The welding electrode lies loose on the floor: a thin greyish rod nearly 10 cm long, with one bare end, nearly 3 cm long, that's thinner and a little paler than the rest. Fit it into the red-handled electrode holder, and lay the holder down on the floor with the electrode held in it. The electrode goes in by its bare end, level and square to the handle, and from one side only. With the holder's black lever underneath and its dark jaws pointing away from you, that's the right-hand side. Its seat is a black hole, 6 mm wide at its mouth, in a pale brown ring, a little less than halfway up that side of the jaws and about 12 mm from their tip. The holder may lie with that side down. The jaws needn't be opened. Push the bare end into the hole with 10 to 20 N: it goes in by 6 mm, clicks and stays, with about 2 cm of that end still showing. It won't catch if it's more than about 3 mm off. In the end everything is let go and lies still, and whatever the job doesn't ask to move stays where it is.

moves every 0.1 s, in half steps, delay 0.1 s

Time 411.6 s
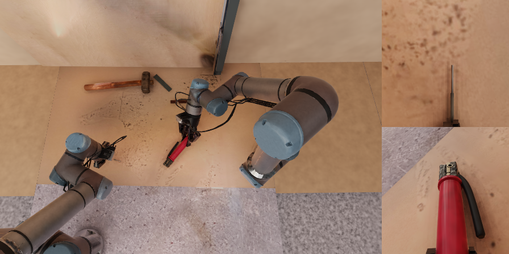C572 R495768310480574436435539565033 L399776294499600499471499404002

L502458504
L502452504
L502452504
L502452504
L501452502
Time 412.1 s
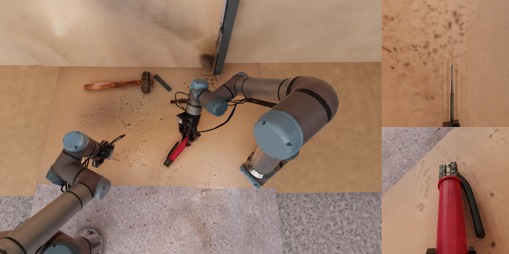C572 R495768310480574436435539565033 L399770295499600499471499404002

L501464502
L501474502
L501484502
L501490502
L501492502
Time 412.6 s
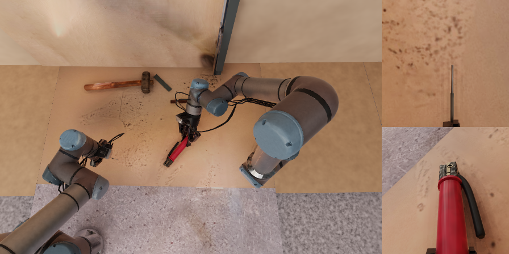C572 R495768310480574436435539565033 L399766295499600499471499404002

L501494502
hold
hold
hold
hold
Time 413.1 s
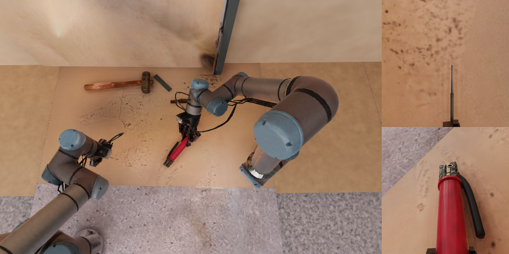C572 R495768310480574436435539565033 L399765295499600500471499404002

hold
L504502500499500503498
L513506499496498510498
L526510495491498525498
L543514493489498541498
L560510492490500559498
L578502493495502576498
L596486496507508588498
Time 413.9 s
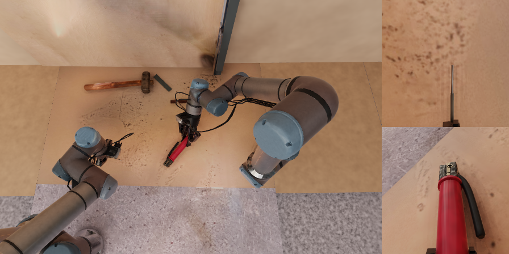C572 R495768310480574436435539565033 L405767294481598495473489404002

L617468499519514596498
L640446502535524598498
L665428504550534594498
L688412503562544587498
L705406498569552575498
